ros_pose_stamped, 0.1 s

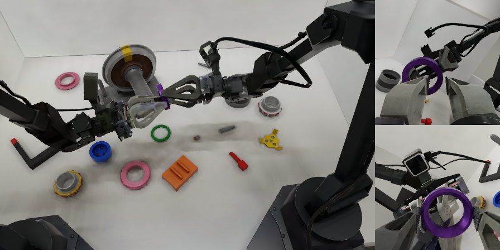R 285 -13 244, 0 100 0, 49 0 -87, 61. L 261 5 251, 21 -97 12, -85 -12 51, 24. Camera -119 -3 715, 56 -8 -83, -15 -99 -1
right_pose: {position: {x: 0.2852, y: -0.0125, z: 0.2440}, orientation: {x: -0.683, y: -0.182, z: -0.179, w: 0.684}}
right_gripper: {position: 0.0612}
left_pose: {position: {x: 0.2614, y: 0.0047, z: 0.2509}, orientation: {x: 0.610, y: -0.265, z: 0.436, w: 0.606}}
left_gripper: {position: 0.0243}

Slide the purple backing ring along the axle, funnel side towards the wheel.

right_pose: {position: {x: 0.2852, y: -0.0125, z: 0.2440}, orientation: {x: -0.683, y: -0.181, z: -0.178, w: 0.685}}
right_gripper: {position: 0.0204}
left_pose: {position: {x: 0.2633, y: -0.0018, z: 0.2539}, orientation: {x: 0.606, y: -0.269, z: 0.435, w: 0.609}}
left_gripper: {position: 0.0231}
